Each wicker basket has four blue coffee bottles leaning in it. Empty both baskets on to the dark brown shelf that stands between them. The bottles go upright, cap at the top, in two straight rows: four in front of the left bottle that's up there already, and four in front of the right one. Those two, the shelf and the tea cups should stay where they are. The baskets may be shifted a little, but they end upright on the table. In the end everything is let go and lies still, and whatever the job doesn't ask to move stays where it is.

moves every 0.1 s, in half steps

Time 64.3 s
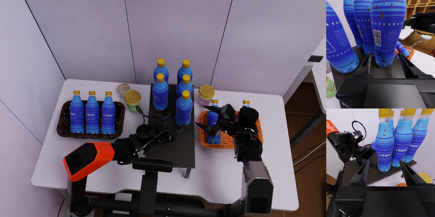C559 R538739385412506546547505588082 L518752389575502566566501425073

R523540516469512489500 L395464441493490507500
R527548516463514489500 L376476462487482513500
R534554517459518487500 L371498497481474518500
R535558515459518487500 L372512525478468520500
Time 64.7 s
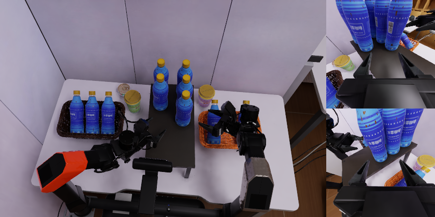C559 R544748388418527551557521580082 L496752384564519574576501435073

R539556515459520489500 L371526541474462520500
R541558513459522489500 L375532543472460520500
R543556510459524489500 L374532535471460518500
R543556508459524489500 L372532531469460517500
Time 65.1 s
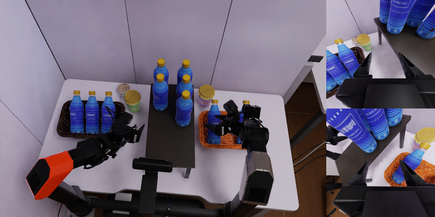C559 R552760390430548553571536561082 L471761391537545581590502457073

R543556508461524491500 L373534523465460515500
R543556506463524491500 L375536518465460513500
R541552505469524493500 L389538511467464509500
R537548505473522494500 L396538509468466507500
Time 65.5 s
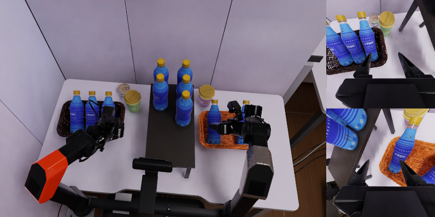C559 R560770391442564551582542539082 L448770393512567573598502481073

R531546505477516494500 L419538511474472506500
R525546506480514496500 L437540515480478504500
R517540509488510499500 L461540515486488501500
R509532507494504500500 L475532516492492501500
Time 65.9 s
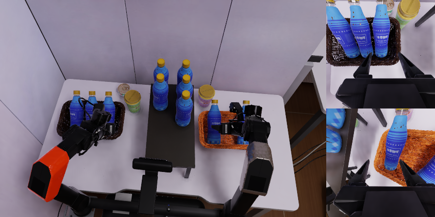C559 R564776392448571548585544529082 L438775395503575566600502493073

R504520504 L489520509
R504510502 L496508504
R502504500
R502502500
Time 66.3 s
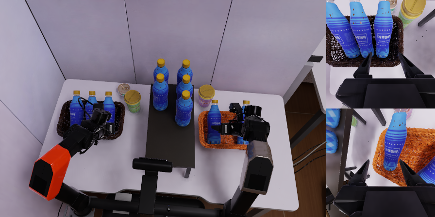C559 R564779392448571547585544528082 L437778397502576565600502495073

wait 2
R507520511500502498500 L499520516500500502494
R512538521500504496500 L499538532500498504494
R505558532498504496500 L498562546499498506500
R497570536498504498500 L498574554497498506500
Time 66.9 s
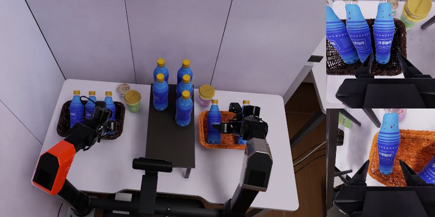C559 R566784396451572550587542526082 L437783403501574567600504495068

R487562531 L498570546494498502500
R482550524 L497558538
R484534519 L496542528
R487528515 L496532522
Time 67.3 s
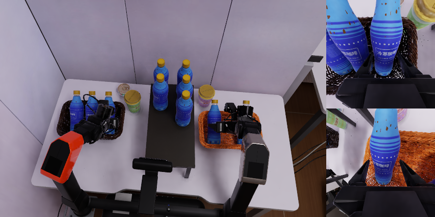C559 R563794402452572550588542525082 L437794411499576565600505496068

R493518507 L499520510
R494508500 L498508504
hold
hold
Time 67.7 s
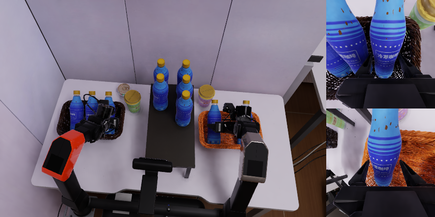C559 R563796403452572549587542525082 L437795412499576565600505496068

hold
hold
R500500500500500498464 L500500500500500502476
R500500500500500498464 L500500500500500500476
R498498500500500500477 L502500498500500500485
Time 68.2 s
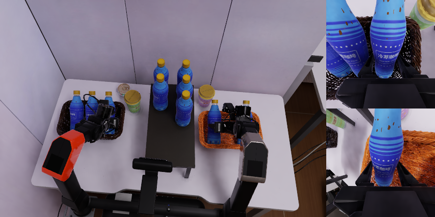C559 R562795403452572549588541525061 L437795412499576565600505496059

R502498502500500500486 L500500498500500500485
R502498502500500500486 L500498500502500500485
R500500500500500500486
R500484500504500502490 L500484502504500500490
R500468500506500503490 L500470504506500500490
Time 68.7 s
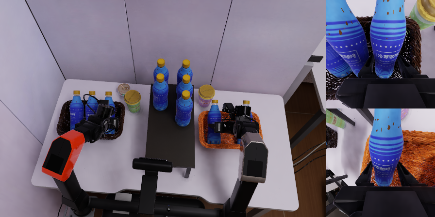C559 R562795403452573549588542525061 L437795412499576565600505496059

R498432502513500507490 L503436508516500499490
R498394502523502508490 L503400512524500498490
R499348506535502511490 L519356516540508495490
R500324506541500511490 L534330519549516492490
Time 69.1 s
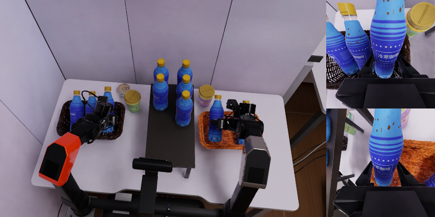C559 R562780402449566555586545526061 L438782413500569572599508493059

R489320493549494510490 L554334503553528486490
R478326478555486509490 L568342494555536483490
R460354455561476507490 L578362475550542480490
R449376442565470505490 L581380463546544478490
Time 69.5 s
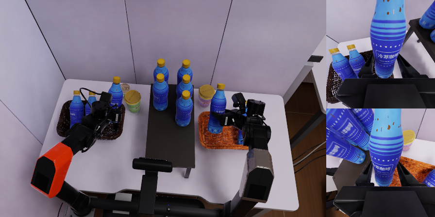C559 R558755398439543566579539548061 L452759411526545585595504469059

R439408423562466503490 L582394449544544476490
R435426415562462503490 L582398443542544474490
R438440411559464505490 L573408434538544473490
R444448410555468505490 L565416432536540471490
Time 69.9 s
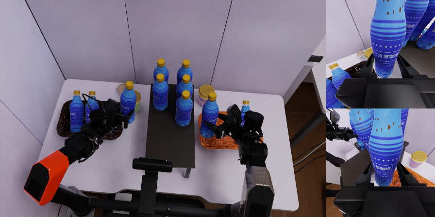C559 R546745385423517561563519575060 L468748401557522579581501441059

R453458420547474504490 L547432438530532473490
R462462429541480505490 L537442443526528476490
R473468446532486503490 L524450456520520480490
R480472457526488502490 L517454464517514483490
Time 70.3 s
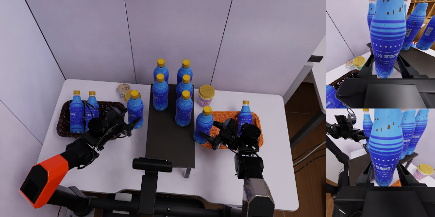C559 R540742374415504553553505584060 L476744392572509569570500428059

R490476475518494502490 L504458480513506487490
R495478484512496501490 L499460488511502491490
R497482490510498499490 L496460494511500491490
R499480490508498499490 L496460494509500491490
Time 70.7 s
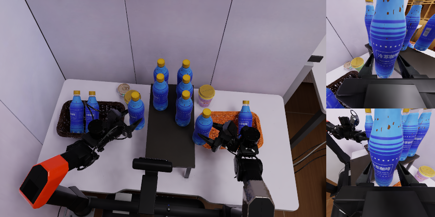C559 R539742373415502552552504585060 L477744390573507568568500427059

R499480490510498499490 L496460494509500491490
R497478492510498499490 L496460494509500491490
R498482494508498499490 L498464494509500491490
R500490496 L498478496506500496490
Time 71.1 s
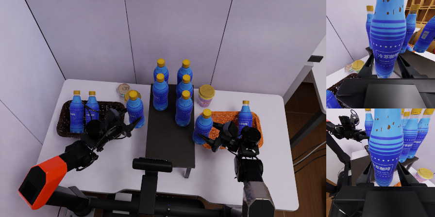C559 R539740372414500551551501586060 L476739390573502568568500427059

R500496498 L500492498
hold
hold
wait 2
L525502506
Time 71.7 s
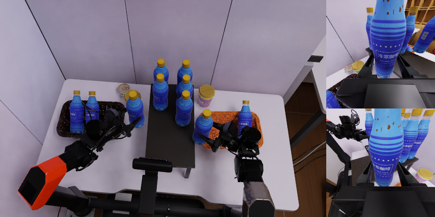C559 R539739372414500551551501586060 L477738390573501568568500427059

L549504514
L586510521
L607518527500502500490
L598530524
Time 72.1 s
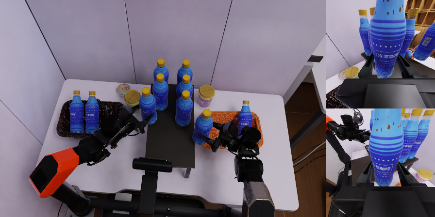C559 R539739372414500551551501586060 L491738393573499569569500427059

L580542519
L545544514
L525536510
L506520505
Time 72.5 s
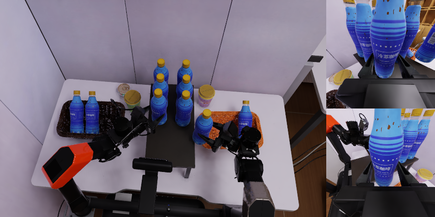C559 R539739372414500551551501586060 L499744396573500568568500427059

L502510502
hold
hold
hold
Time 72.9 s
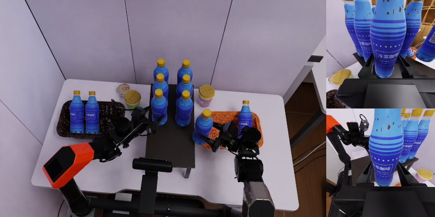C559 R539739372414500551551501586060 L499745396573500568568500427059

L500500500500500500519
L500500500500500500519
L500504500498500500513
L502530502493502509500
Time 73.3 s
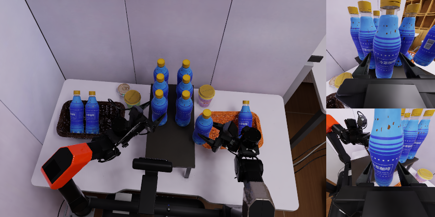C559 R539739372414500551551501586060 L499740395573495568568500427076

L504530502495502508500
L502520504
L485512487
L467504471
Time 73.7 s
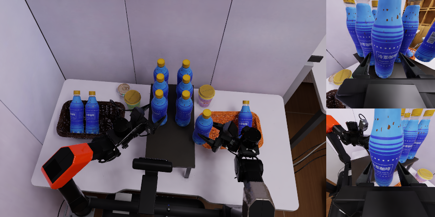C559 R539739372414500551551501586060 L498745394574500568568500426076

L455494436
L448484406502504498500
L507494395502514498500
L564504400502518498500
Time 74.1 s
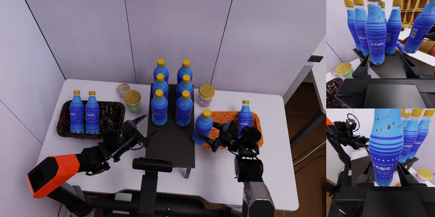C559 R539739372414500551551501586060 L495743378576498566566500424076

L609526413500522502500
L624538421498522504500
L632534445498518504500
L638530464498516504500
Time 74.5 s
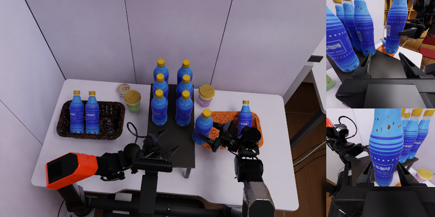C559 R539739372414500551551501586060 L517747365583499556556500417076

L624522500498510502500
L610518525498506502500
L585512535
L568508541
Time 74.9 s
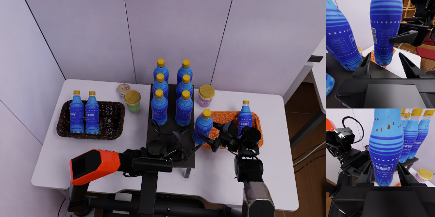C559 R539739372414500551551501586060 L536749368585499552552500415076

L547506532
L534502525
L519504514
L507502507
